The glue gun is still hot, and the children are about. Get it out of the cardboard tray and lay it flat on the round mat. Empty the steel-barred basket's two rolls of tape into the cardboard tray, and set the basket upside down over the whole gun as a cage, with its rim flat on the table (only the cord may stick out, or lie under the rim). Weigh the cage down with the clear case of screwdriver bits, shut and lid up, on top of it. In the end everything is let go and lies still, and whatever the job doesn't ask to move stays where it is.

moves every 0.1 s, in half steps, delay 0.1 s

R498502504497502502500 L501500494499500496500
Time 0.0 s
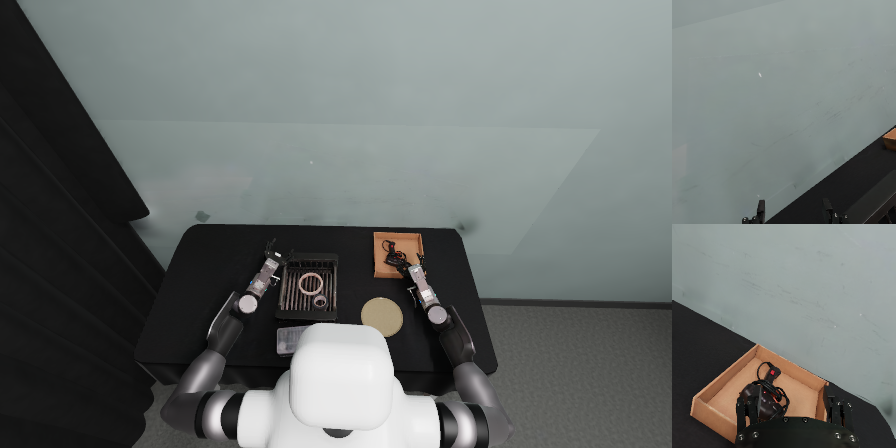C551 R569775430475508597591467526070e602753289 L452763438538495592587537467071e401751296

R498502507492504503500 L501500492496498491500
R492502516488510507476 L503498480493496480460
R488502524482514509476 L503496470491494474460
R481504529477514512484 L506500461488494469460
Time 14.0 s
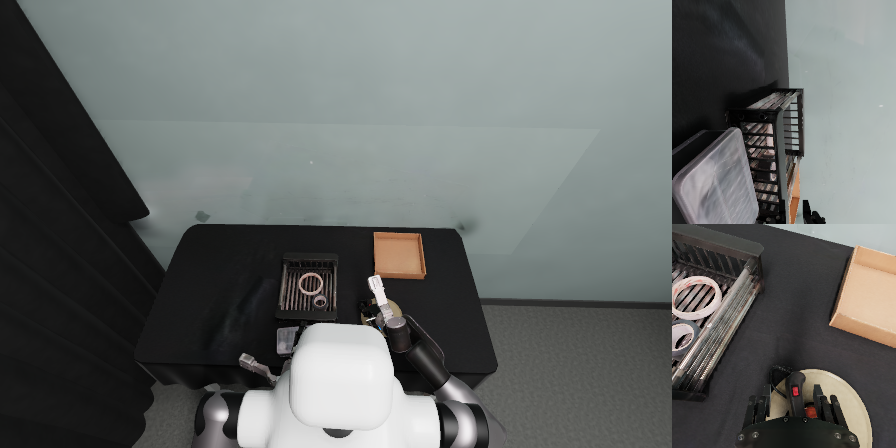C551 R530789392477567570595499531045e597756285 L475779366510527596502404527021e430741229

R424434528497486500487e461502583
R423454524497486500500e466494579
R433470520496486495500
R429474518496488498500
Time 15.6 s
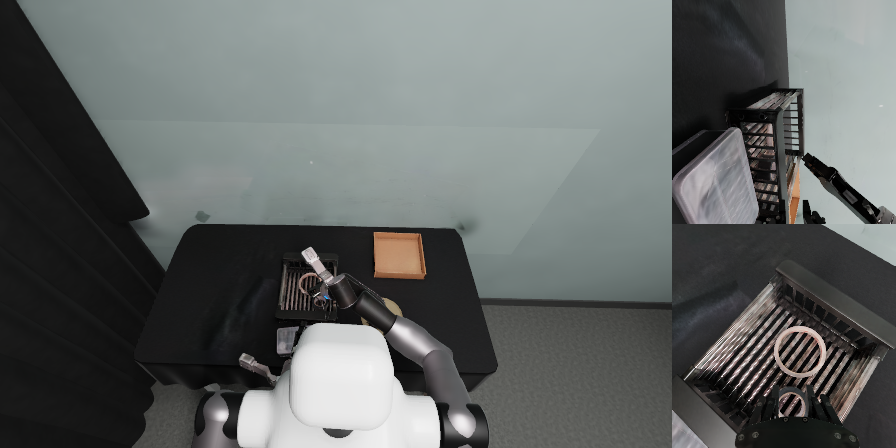C551 R479779402463578550582501558029e570746327 L475779366510527596502404527021e430741229

R483500507
R481498504
R481498501e505466526
R482498503500496500500e509458533
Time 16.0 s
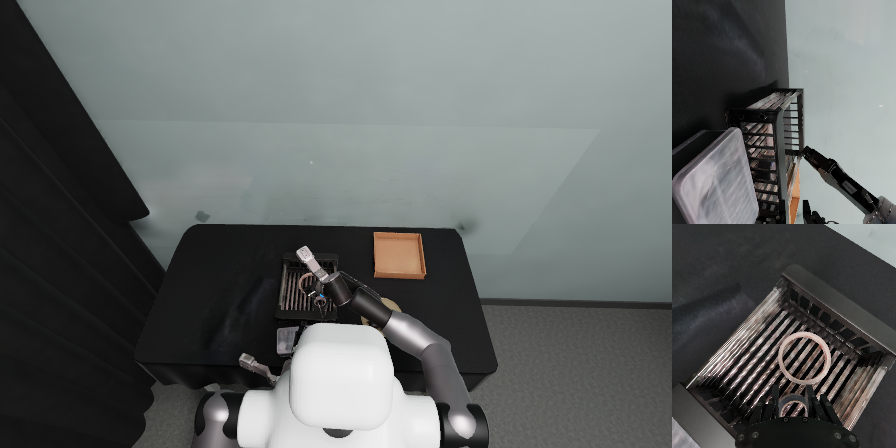C551 R476779403463579549581501559029e568742331 L475779366510527596502404527021e430741229

R491498511
R492498509
R490498500e499482513
R494496502e504482512
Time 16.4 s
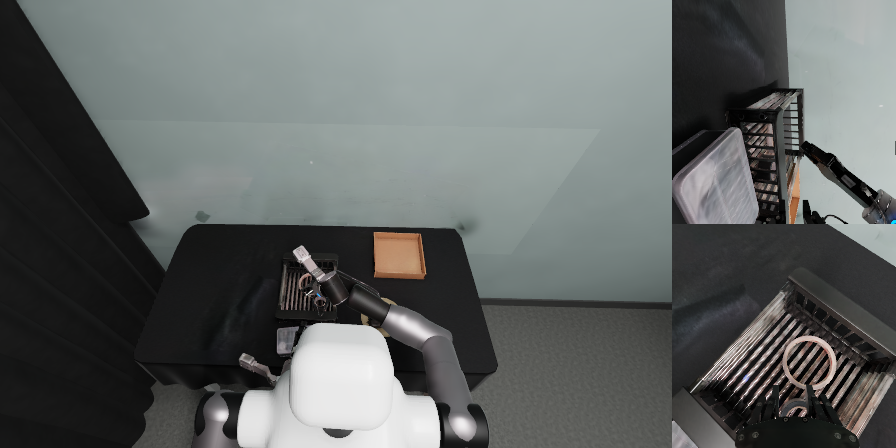C551 R473780403463579548580501560029e569737335 L475779366510527596502404527021e430741229

R501496504
R501498504
R500498500
hold
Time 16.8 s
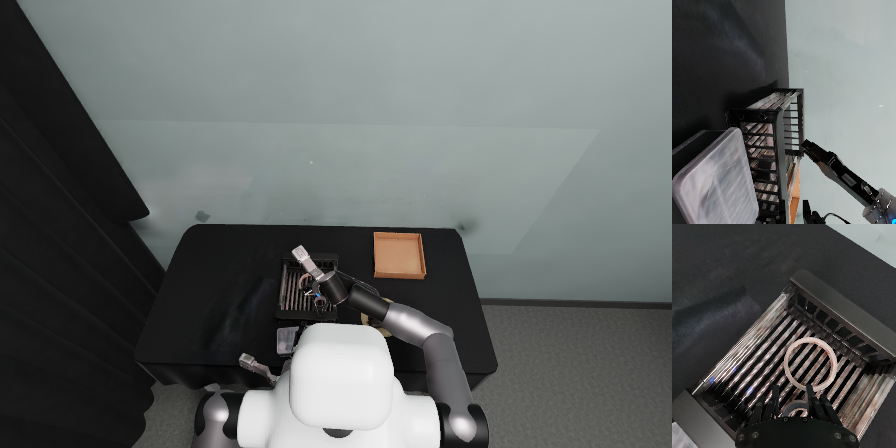C551 R473780404463579549580500560029e569735336 L475779366510527596502404527021e430741229

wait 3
R498508504
R493516508
R489534515
R481548519e482484513
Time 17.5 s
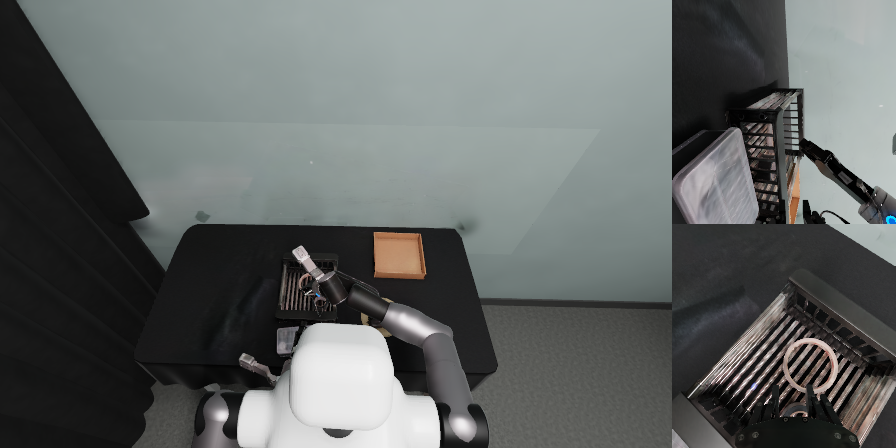C551 R473782405463579549580500560029e569735337 L475779366510527596502404527021e430741229

R481560521e475484513
R482562526
R484554519
R488546514
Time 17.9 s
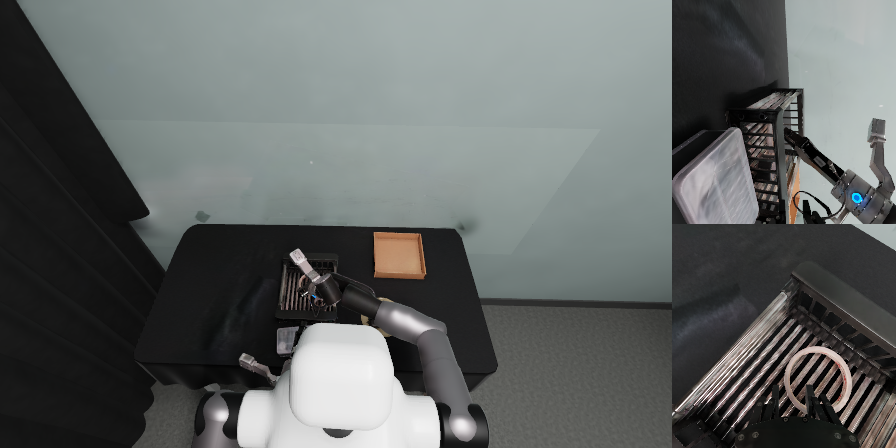C551 R469794410463579549580501560029e564733338 L475779366510527596502404527021e430741229

R492536509
R494532505
R494528502
R494526502
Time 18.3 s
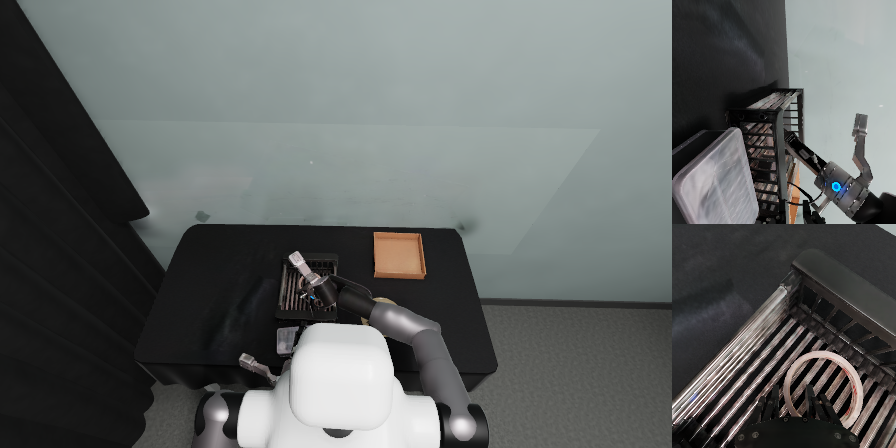C551 R467800412463579549580500560029e560734338 L475779366510527596502404527021e430741229

R496518501
R497512500
R496506498500498500472
R496504498500498500472
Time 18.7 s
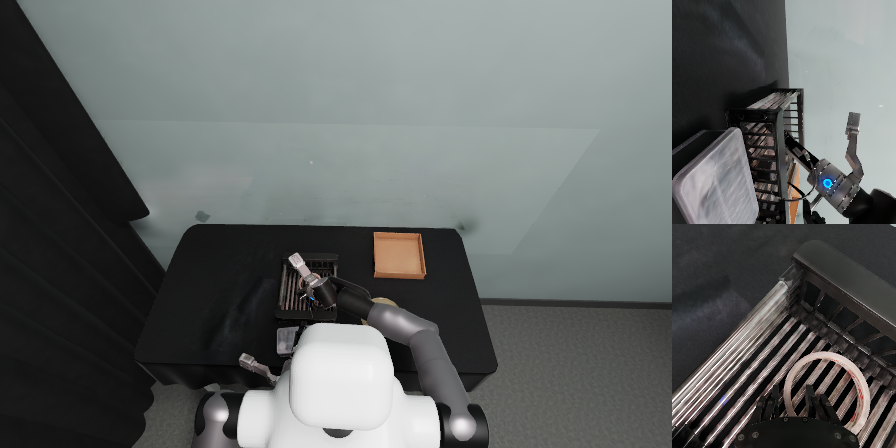C551 R467803412463579549580500560018e559734338 L475779366510527596502404527021e430741229

R499502498500500500483
R499502498500500500492
R498502497500500500492
R498502497500500500492
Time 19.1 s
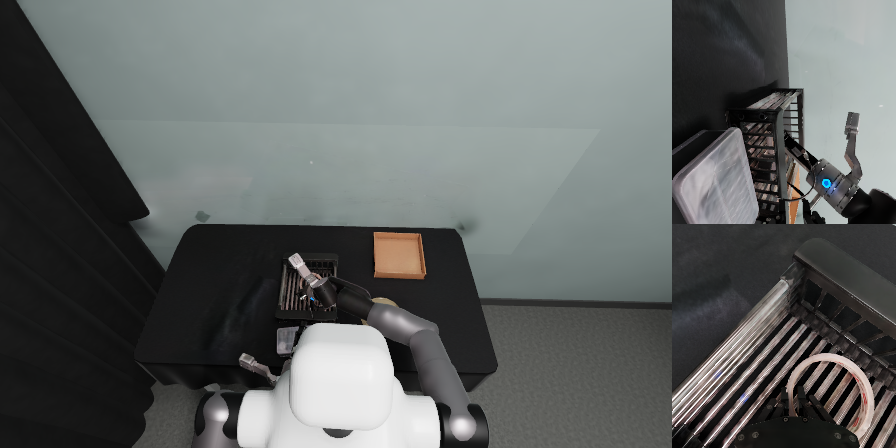C551 R467803412463579549580500560009e559734338 L475779366510527596502404527021e430741229

R498494497
R499488496
R502470496
R506456498
R506432498
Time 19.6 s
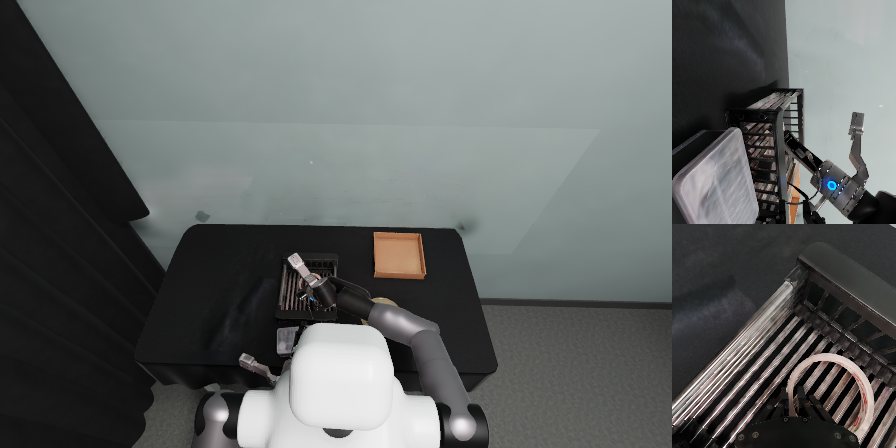C551 R467799411463579549580500560009e561733338 L475779366510527596502404527021e430741229

R508420494
R508416497
R508420497e519472516
R504440499e513472515
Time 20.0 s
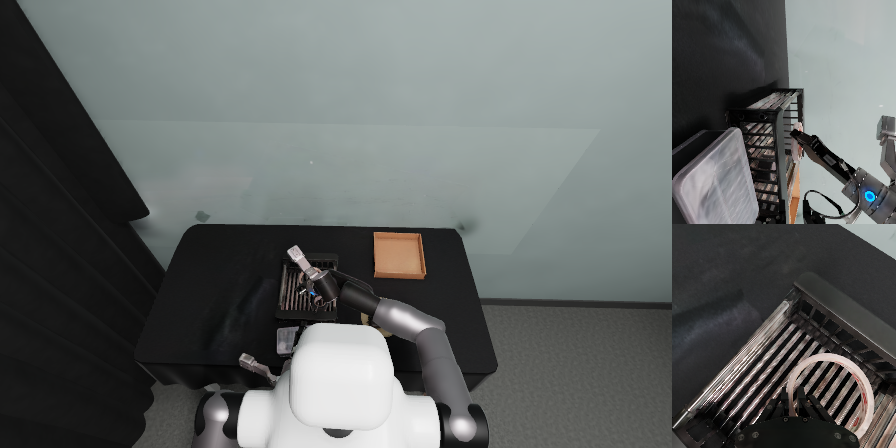C551 R468786409463579548580501560009e564731339 L475779366510527596502404527021e430741229

R505458504
R506482501
R502492503
R502498503
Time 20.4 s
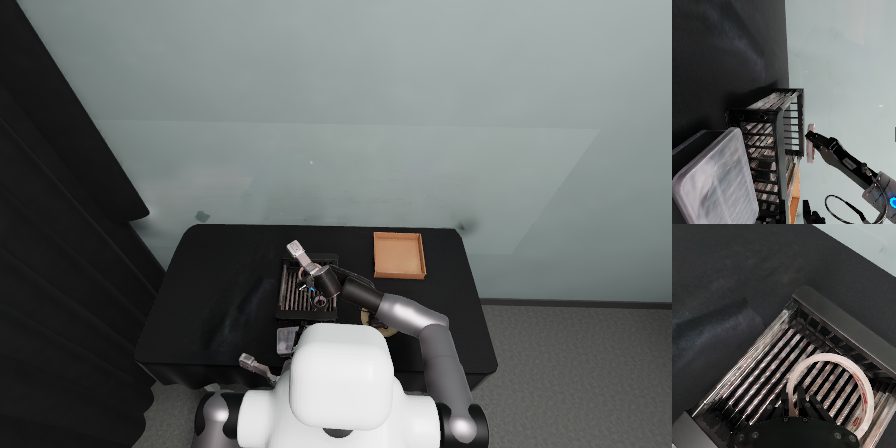C551 R468779409462579549580500561009e566728341 L475779366510527596502404527021e430741229

R502498503
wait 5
R515500507500502500492
R527500513500506500492
R547500523501510502492
R558500529501512502492
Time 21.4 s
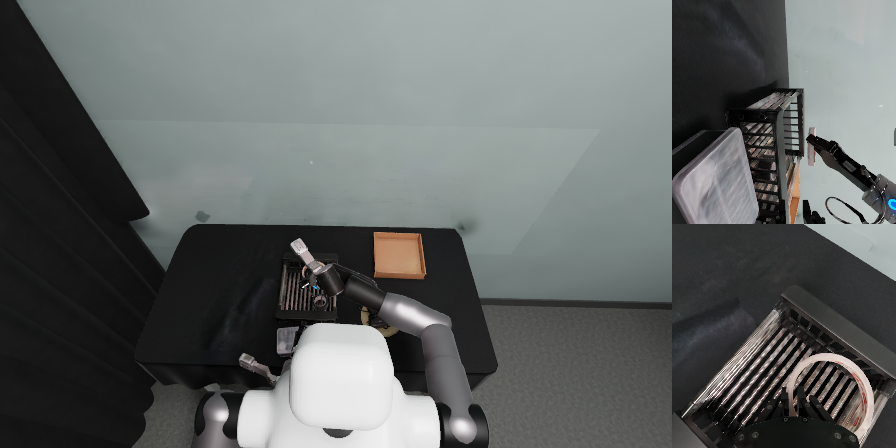C551 R473778411464578551582500558009e569728341 L475779366510527596502404527021e430741229

R560502528501512502492
R557500527503514500492
R561502529503514500492
R565502532501514502492e537496493
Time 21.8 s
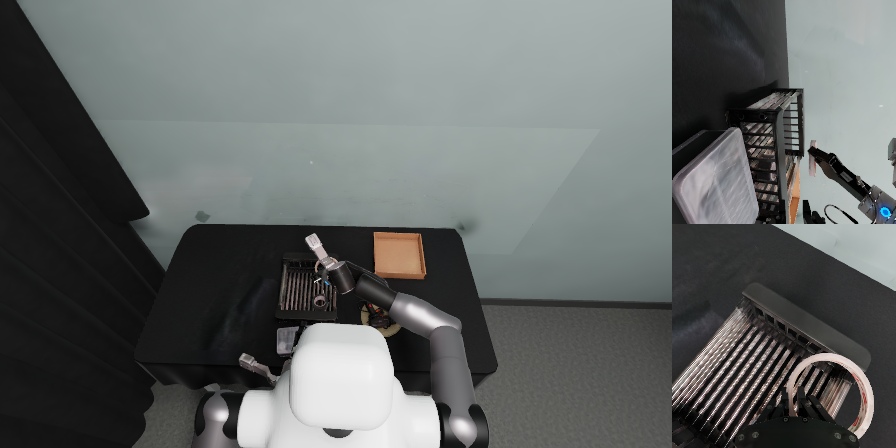C551 R486778418469578555587499550009e575728340 L475779366510527596502404527021e430741229

R545502521501510502492
R545500521503510500492
R553498525504512502492
R569500534503516500492
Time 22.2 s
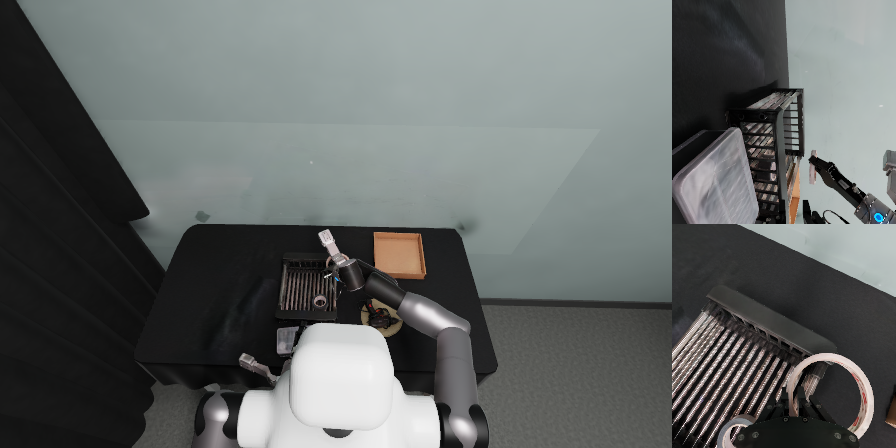C551 R496778423473576559591500543009e580728338 L475779366510527596502404527021e430741229

R547502523501510502492
R545502521501510502492
R557502527503512500492
R569502534503514500492
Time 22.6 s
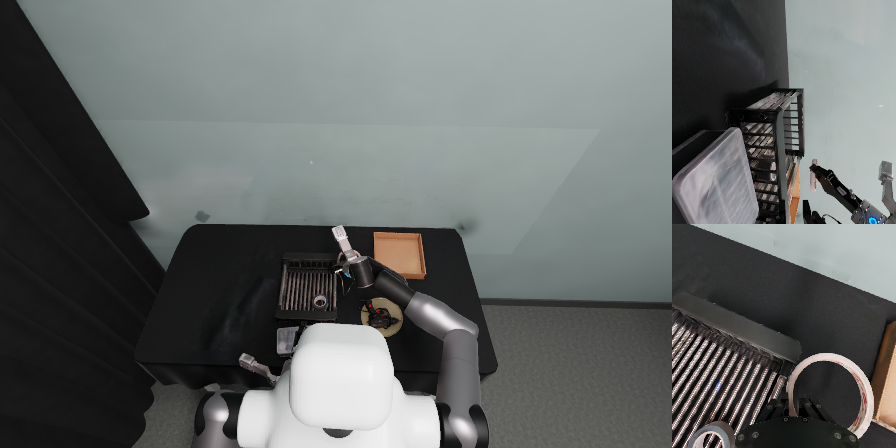C551 R505778427476575561593500536009e584728337 L475779366510527596502404527021e430741229

R547502523501510502492
R548502522501510502492
R554502527503512500492
R572502534503516500492
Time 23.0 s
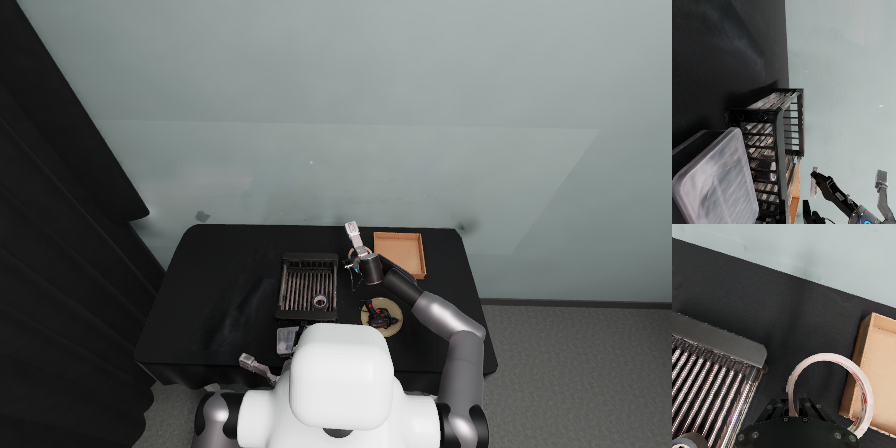C551 R516778433481574564596500529009e588727336 L475779366510527596502404527021e430741229

R545502521501510502492
R547504523503510500492
R554504527503510500492
R571506532503512500492
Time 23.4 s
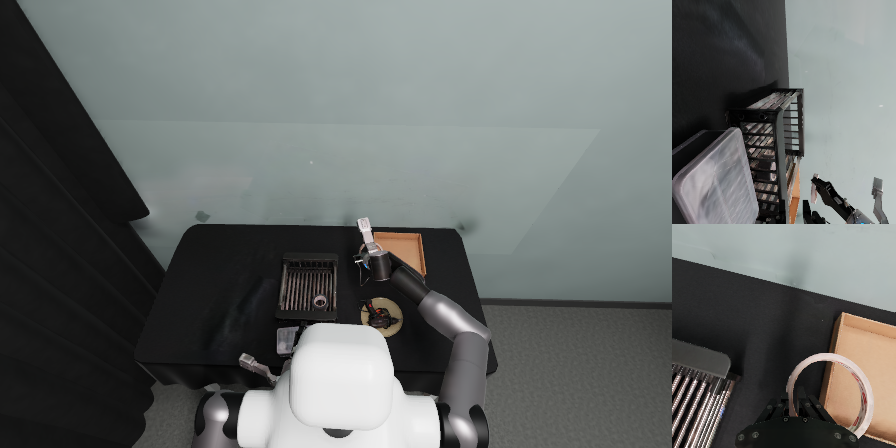C551 R527779438485573566598500522009e591727335 L475779366510527596502404527021e430741229

R549504523501510502492
R547506523500506500492e505504494
R553512528500504500492
R567520530
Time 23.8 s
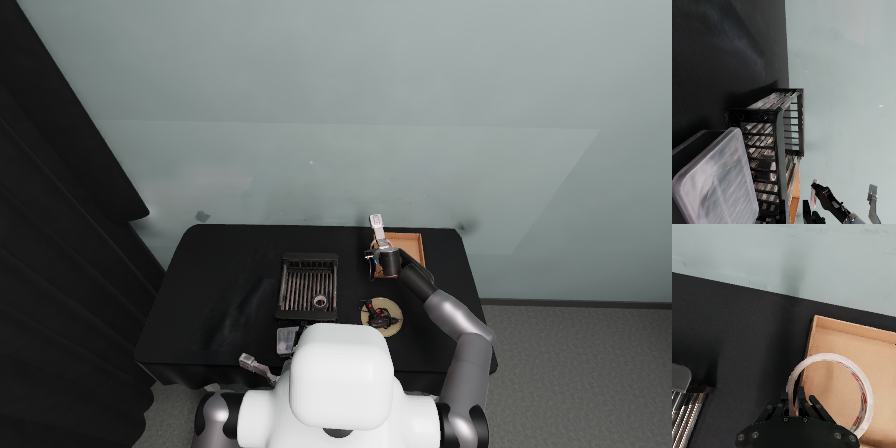C551 R539780444488573568599501516009e593726334 L475779366510527596502404527021e430741229

R547514520
R548512522
R552518527
R571524532
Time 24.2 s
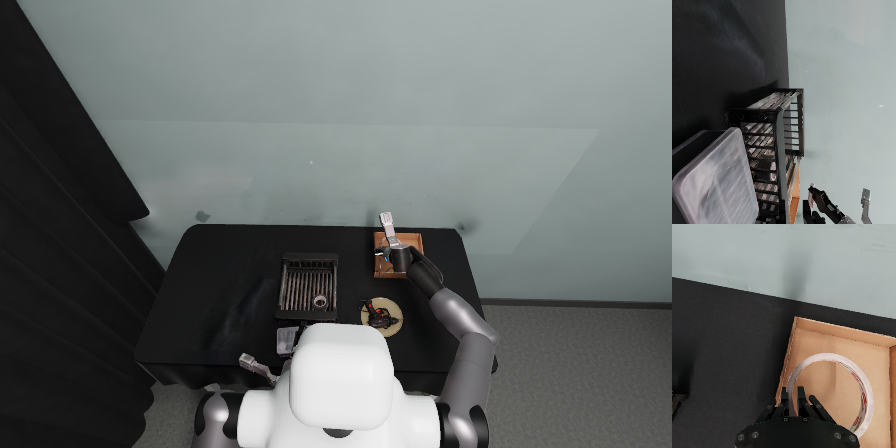C551 R547783448488573568599501516009e594725334 L475779366510527596502404527021e430741229

R548516522
R545518521
R549526526
R560530528
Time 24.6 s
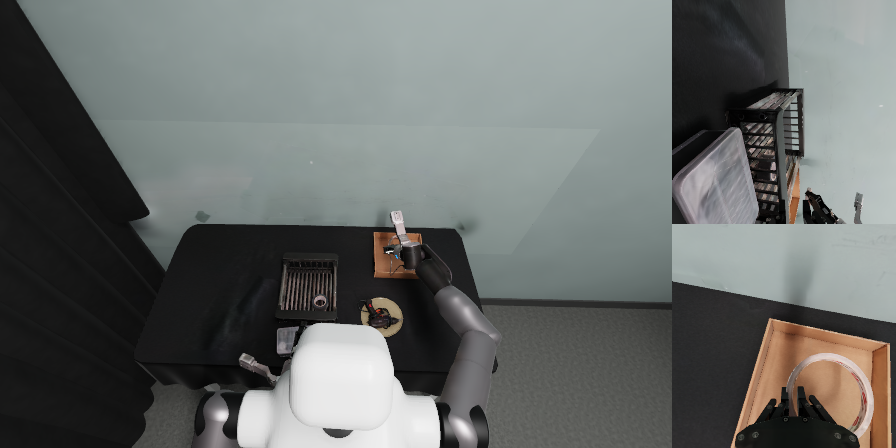C551 R560788454489573568599501515009e594723335 L475779366510527596502404527021e430741229

R545544521
R533556518
R516544508
R506546501
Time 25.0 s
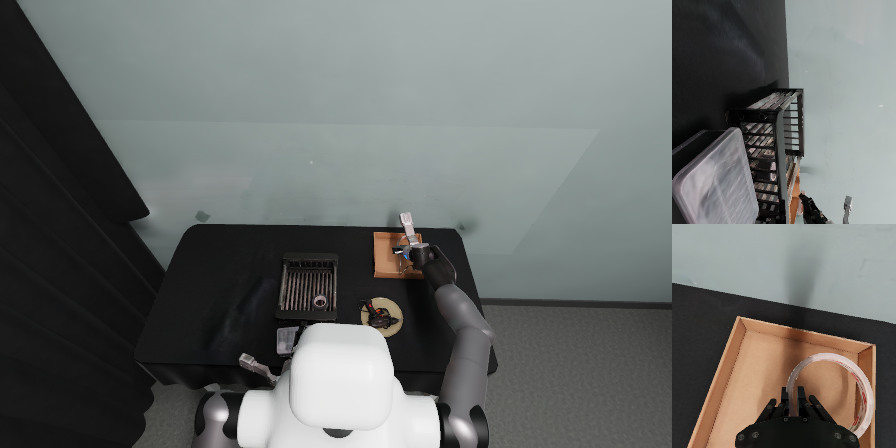C551 R567796458490573568599500515009e590724337 L475779366510527596502404527021e430741229

R496556501
R496560495
R496546495
R496526498
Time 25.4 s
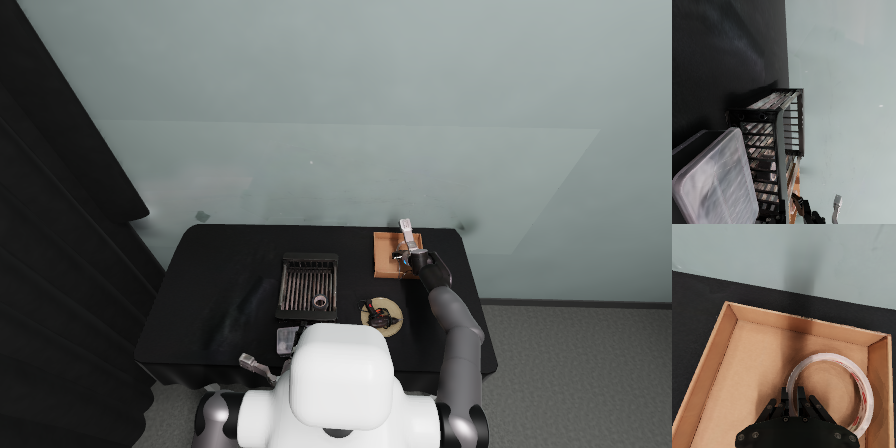C551 R567804458489573568599500515009e585726338 L475779366510527596502404527021e430741229

R496516498
R496508498500500500514
R496504498500500500512
R496504498500500500510
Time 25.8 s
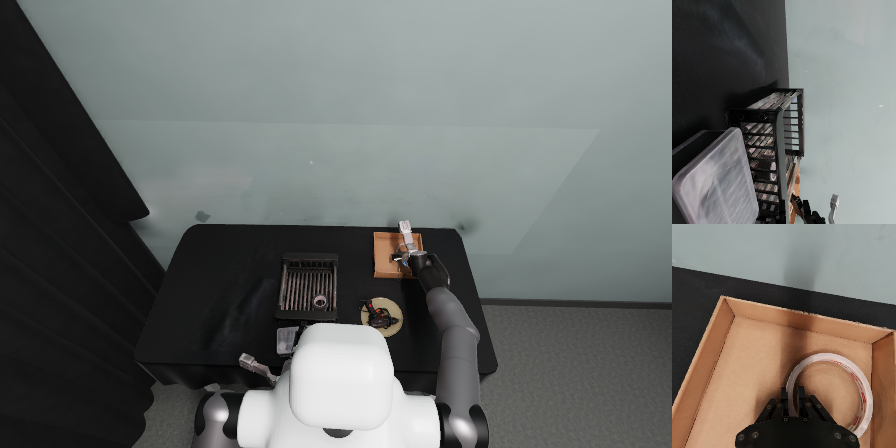C551 R567807458490573568599500515014e583727338 L475779366510527596502404527021e430741229

R496502501
R497502500
R497502500
hold
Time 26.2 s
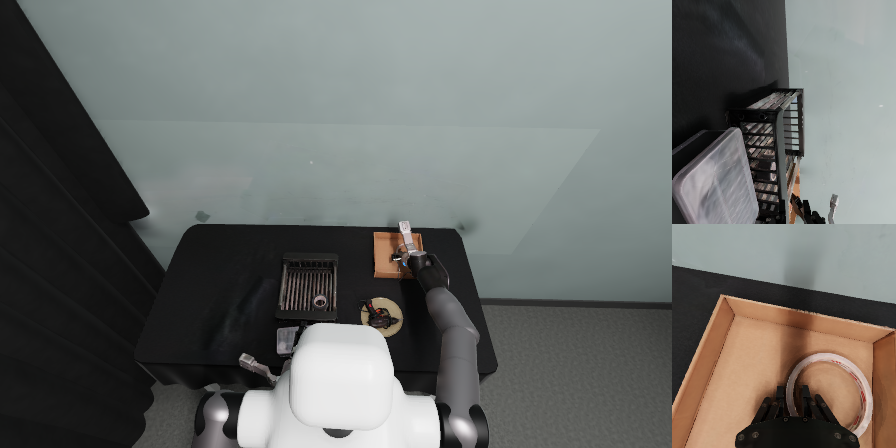C551 R567807458490573568599500515020e583727338 L475779366510527596502404527021e430741229

R499492498
R499484498
R502460496
R505438494
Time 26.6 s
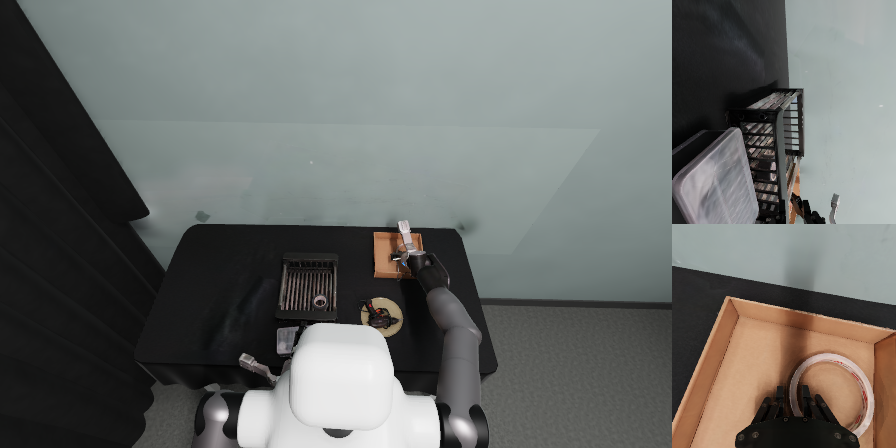C551 R566804457490573567599500515020e587726337 L475779366510527596502404527021e430741229

R499414486
R492406479e562490469
R473424470501494502508e546500471
R456450463501492502508
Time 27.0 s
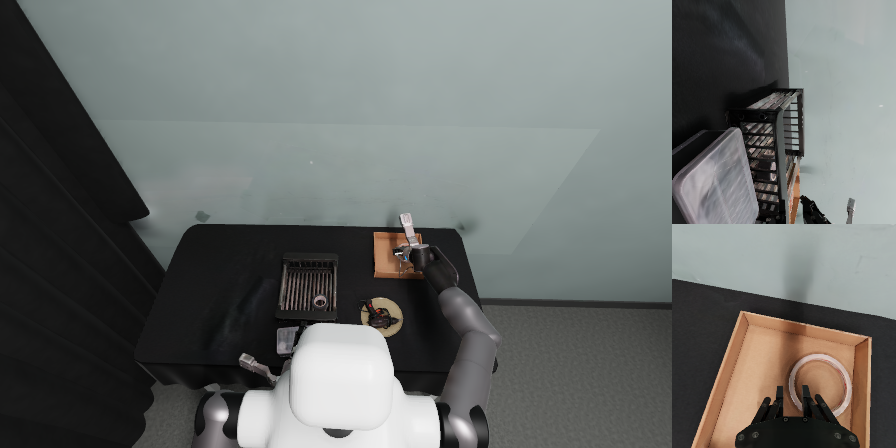C551 R564788453489573568599500516022e596724333 L475779366510527596502404527021e430741229

R457470462497492500506
R452478461497492500500
R447482462497492500500
R438488456497490500500
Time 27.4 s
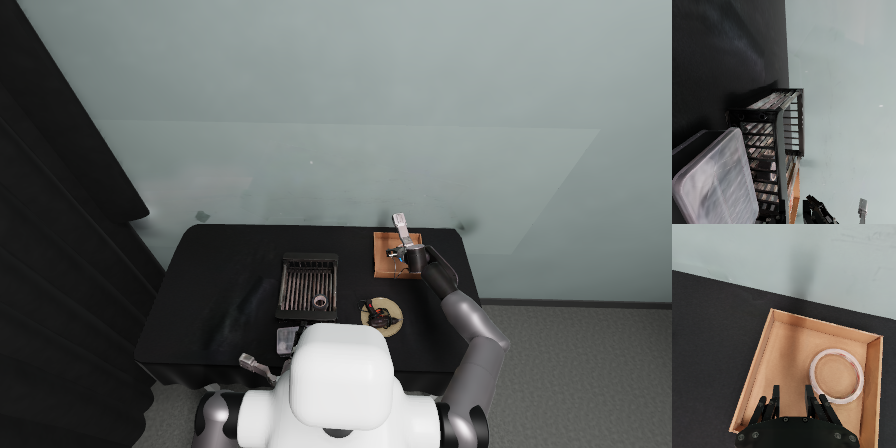C551 R556783446487574566598500520028e600725330 L475779366510527596502404527021e430741229

R459492471500494500500
R459492468498494501500
R453490463497494500500
R439486458497490500500
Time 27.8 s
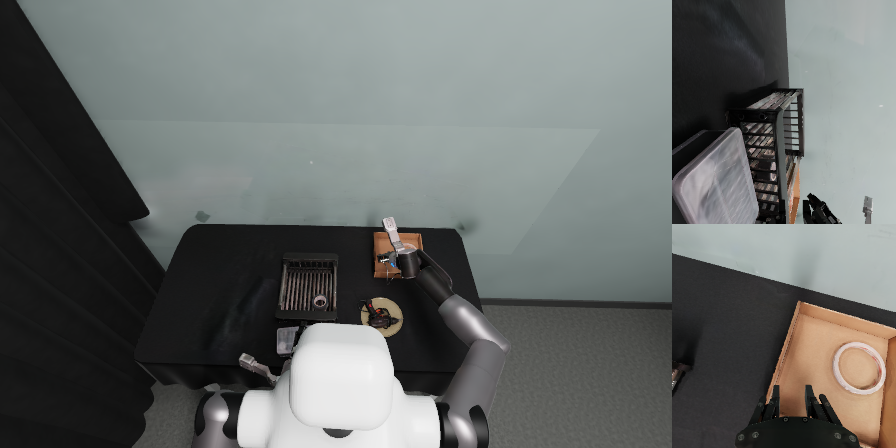C551 R545781438484575564597500525028e601727328 L475779366510527596502404527021e430741229

R455490469497492500500
R455492469497494500500
R448490463497494500500
R433488455497490500500
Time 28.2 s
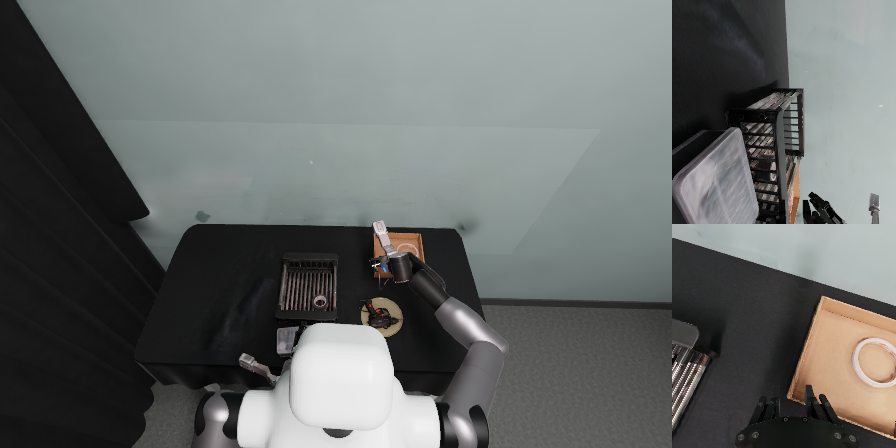C551 R537780432482576562596500529028e600728328 L475779366510527596502404527021e430741229

R452492468500492500500
R454494467498494501500
R452496461497496500500
R436494453498492501500
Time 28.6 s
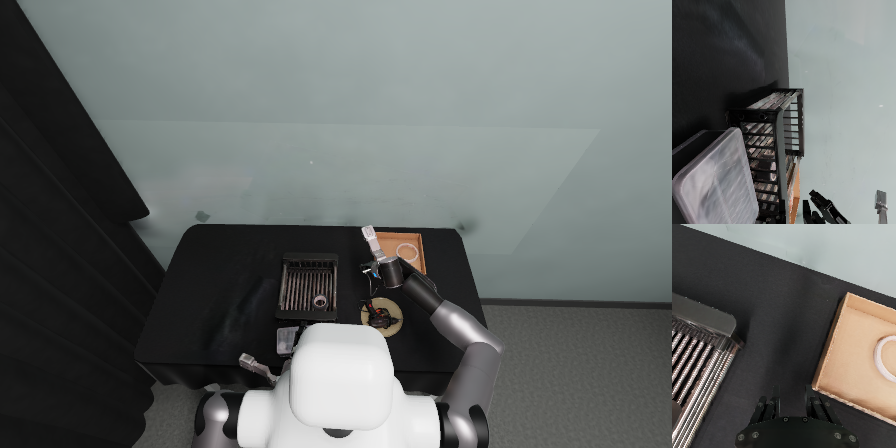C551 R528778425480577560595500533028e598730328 L475779366510527596502404527021e430741229

R452496465498494501500
R455498466498494501500
R450498459e488504507
R436498450499494498500e482506509
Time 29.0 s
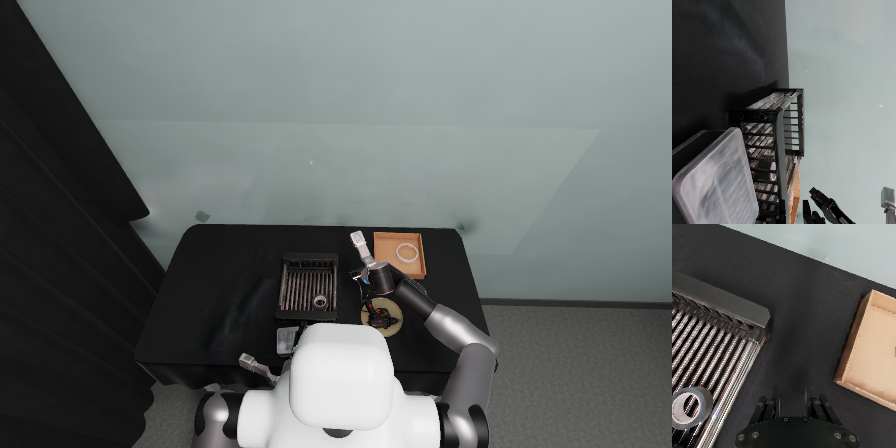C551 R517778416477578559593501536028e595733328 L475779366510527596502404527021e430741229

R455498466
R452494465498494501500
R450498459
R436498450498494501500
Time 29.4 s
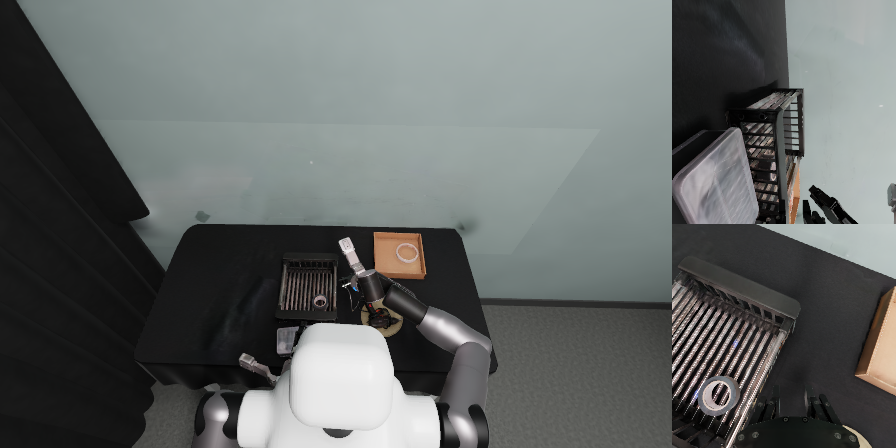C551 R509777410477578558592500538028e592734329 L475779366510527596502404527021e430741229

R453500463498494501500
R456500463498494501500
R450500459
R435498448497494500500
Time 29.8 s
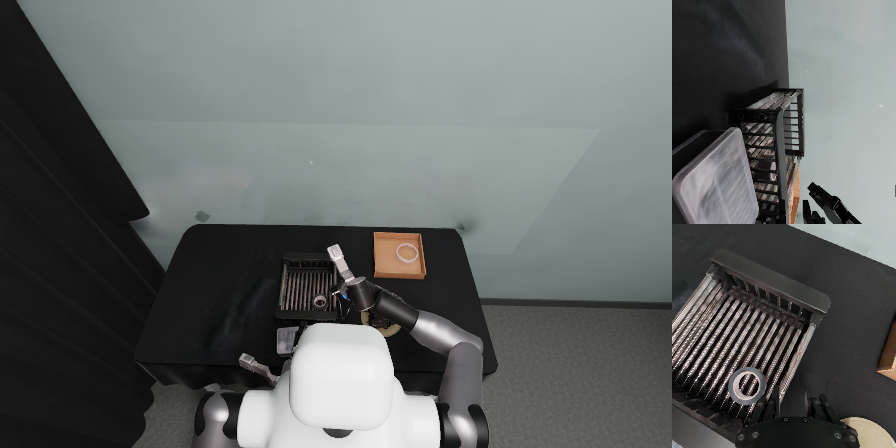C551 R498777401475579556591500541028e587736330 L475779366510527596502404527021e430741229

R453498463e478496514
R460498470e483490515
R467496475502496499500
R462496471500494500500
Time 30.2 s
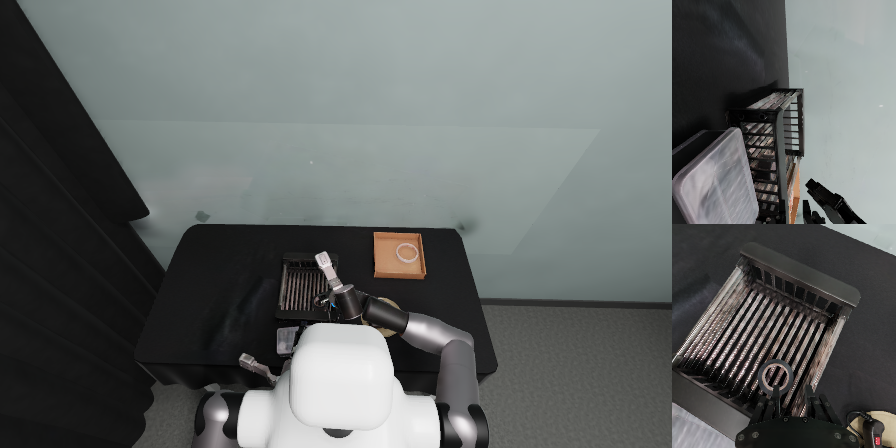C551 R491777395474579555590500543028e583737332 L475779366510527596502404527021e430741229

R471498477
R476498481
R480500483e493482515
R483500487500498500500e499476518
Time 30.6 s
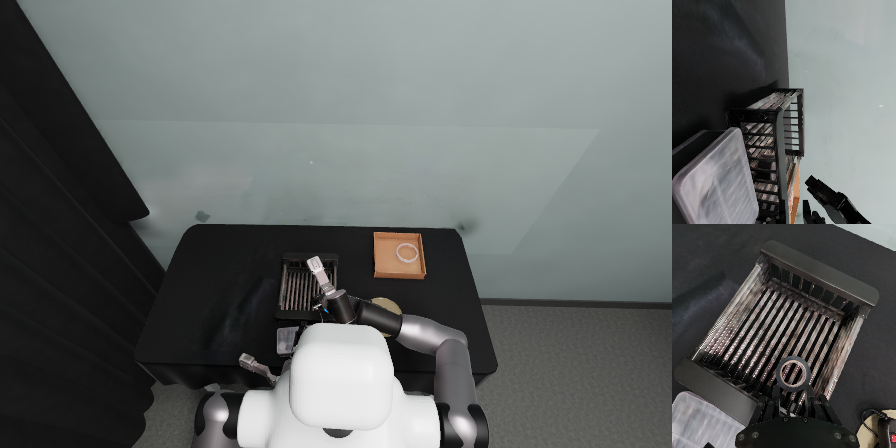C551 R485777390473580554590501544028e579737333 L475779366510527596502404527021e430741229

R488496494
R489498491
R487498489500498500500
R487500489e497478517
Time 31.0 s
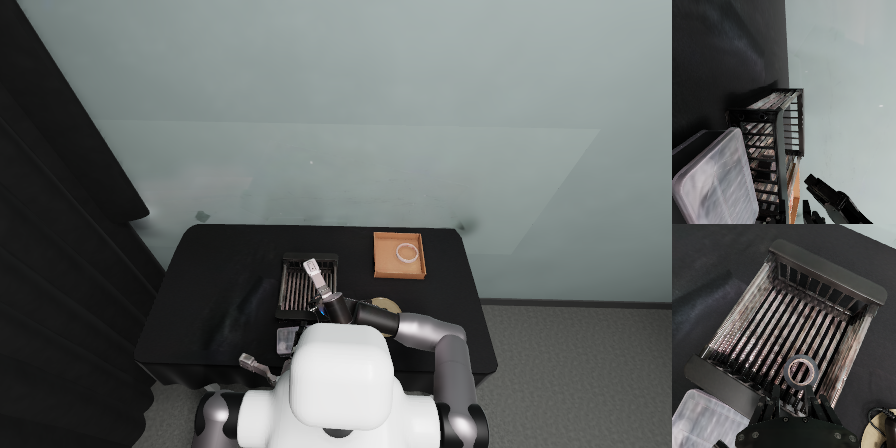C551 R483776388473579554589500545028e578734335 L475779366510527596502404527021e430741229

R492500493e501478514
R498496501
hold
hold
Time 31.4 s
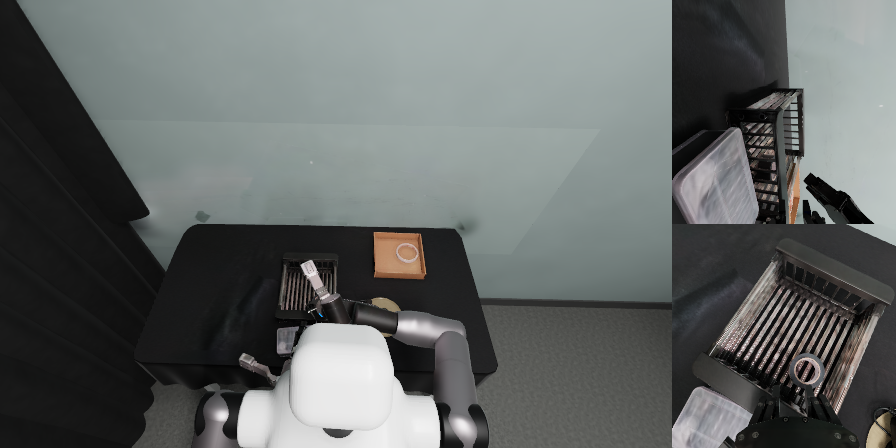C551 R481776387472580554589500546028e577732337 L475779366510527596502404527021e430741229

hold
R501506504496502498500
R499510506493504498500
R497520512488512497500 L500506503
R495530516484516495500e465474523 L499510506504500499500
R494540522480520493500e455464530 L498520514507500500500
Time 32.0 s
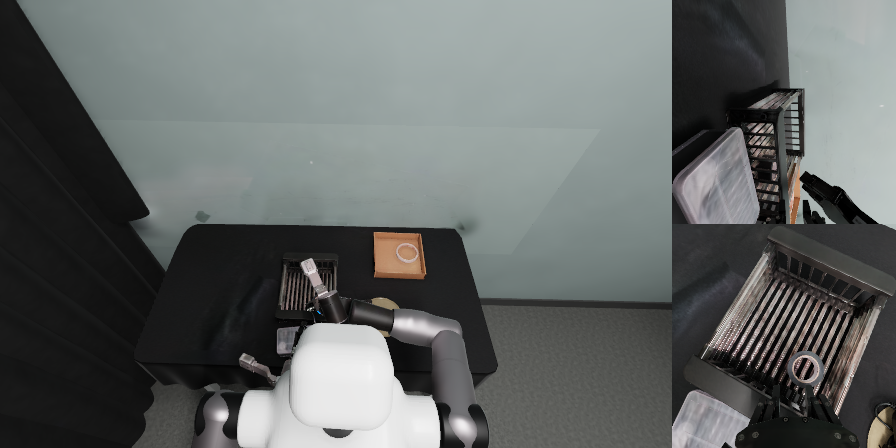C551 R481780388477584549592502540028e574732338 L475780366510527596502404526021e430742229

R497542530480522490500 L497530520507500500500
R495542526480522493500 L498528528507500500500
R493542520480522493500e446474517 L499522533507500500500e496530532
R496538518485516493500e459468518 L500510537e495530534
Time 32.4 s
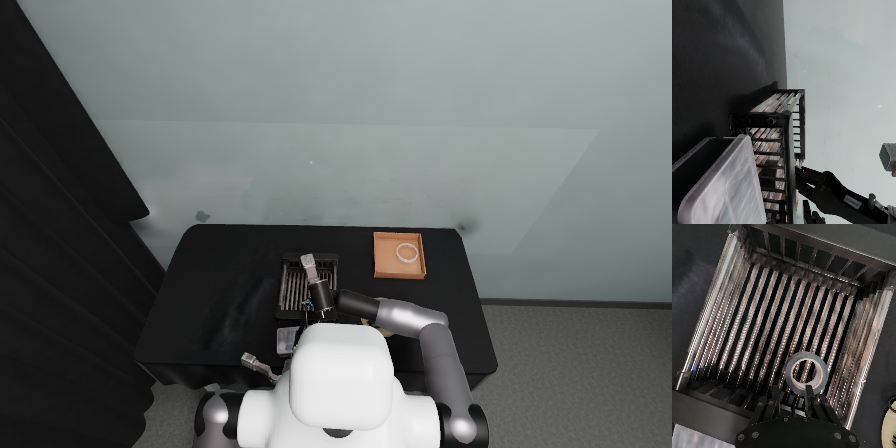C551 R481789392488592538597502525028e565727342 L474785370510522597501402522021e431746233

R498532521494508495500 L503504538
R499532513 L505500534
R498530507 L506500528
R498528504e491492504 L504500519
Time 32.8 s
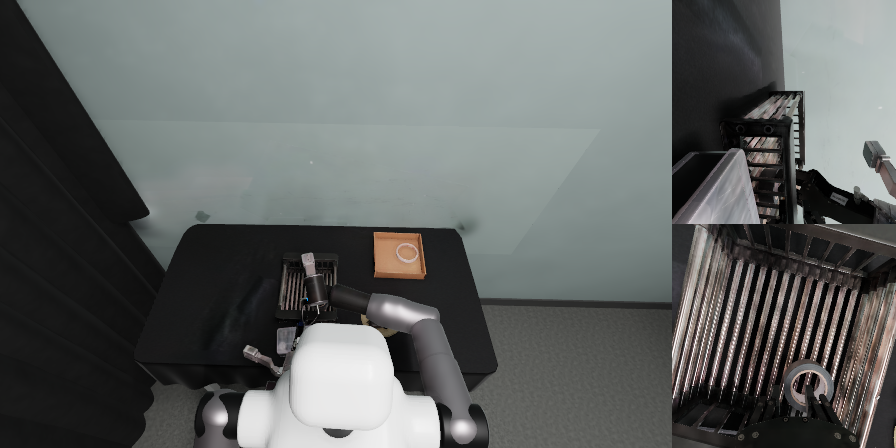C551 R480796396493594534598500520028e559724343 L475786378510520597502402520021e431751239

R498526504e491490504 L502500513
R500516507 L502500506e490506510
R498510504 Le489502508
R497504500500500500472 L501502502500502500479
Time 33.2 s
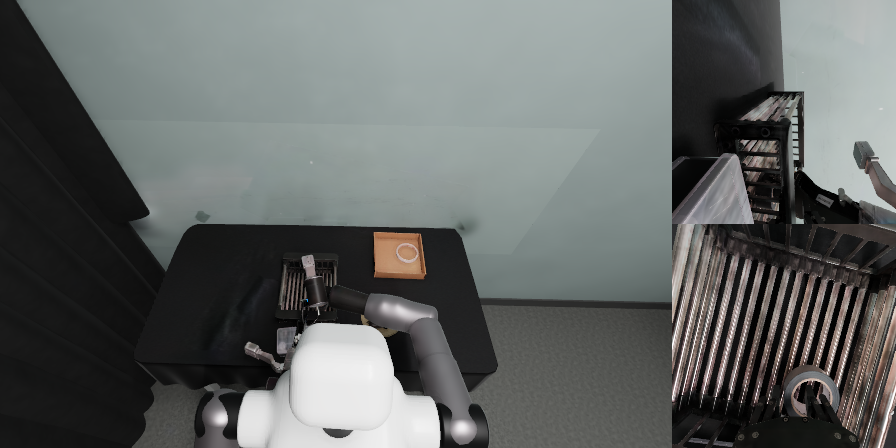C551 R480800396493594534598500520028e558723344 L475786379510520597501402520021e431752241

R499502498500500500472 L501502502500500500479
R499502498500500500484 L500500500500500500488
R499502498500500500486 L498498501500500500494
R499502498500500500486 L498498501500500500494
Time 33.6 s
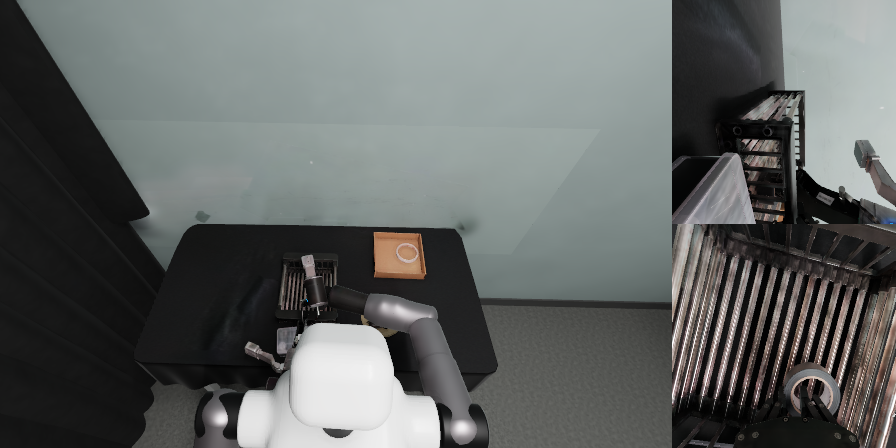C551 R480800397493594534598500520015e558724344 L475786379510520597501402520007e430752241

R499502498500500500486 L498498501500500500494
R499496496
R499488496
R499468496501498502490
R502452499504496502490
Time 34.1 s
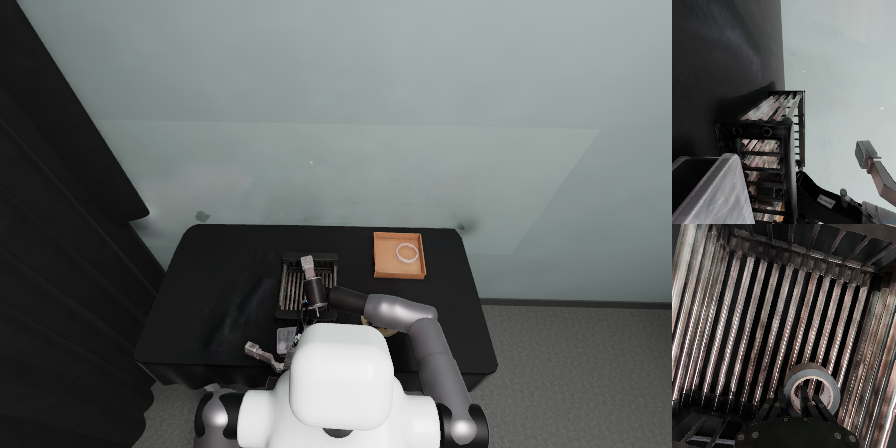C551 R480798395493594534598500520015e559723344 L475786379510520597501402520007e430752241

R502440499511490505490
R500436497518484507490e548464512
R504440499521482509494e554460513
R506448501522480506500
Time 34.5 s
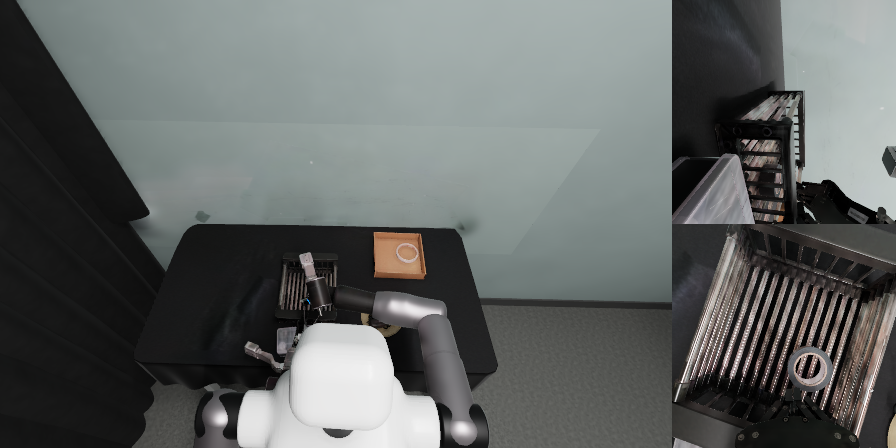C551 R479788394486590540596502528000e564719345 L475786379510520597501402520007e430752241

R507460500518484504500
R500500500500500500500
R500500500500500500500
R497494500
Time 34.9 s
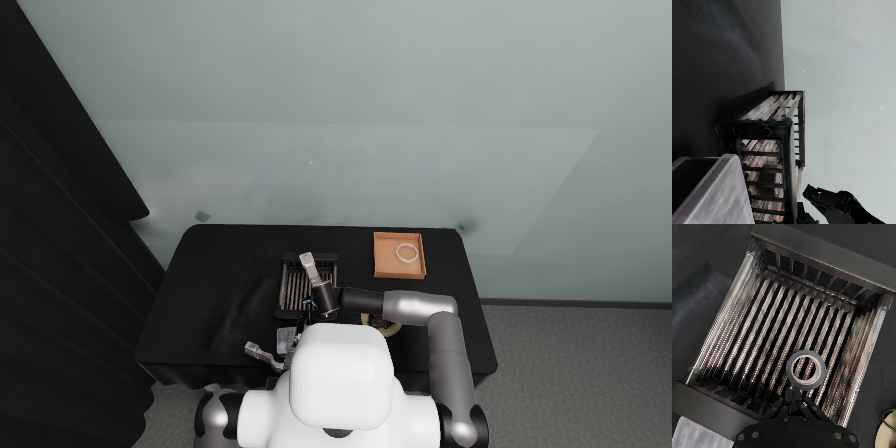C551 R480784394482587546594501535000e570716346 L475786379510520597501402520007e430752241

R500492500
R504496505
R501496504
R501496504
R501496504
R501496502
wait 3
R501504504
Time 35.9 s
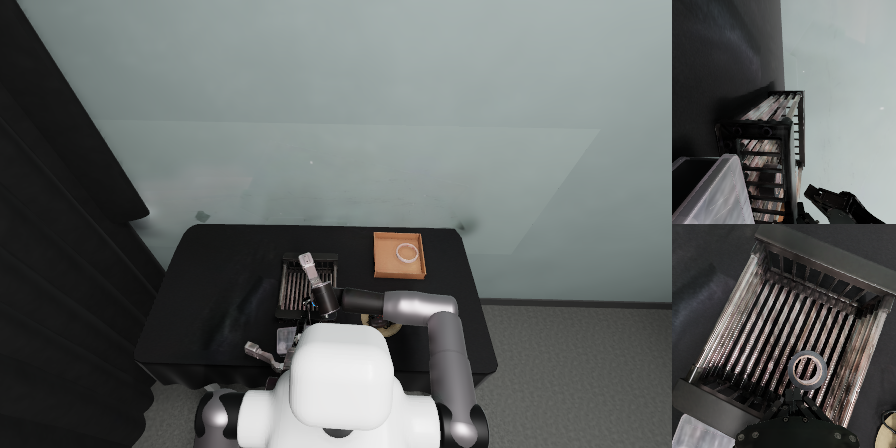C551 R479783394481586547593501536000e570716346 L475786379510520597501402520007e430752241

R500508507497502500500
R500518510495506496528
R495526511492506496528e474492505
R492532513492506496522e469494505
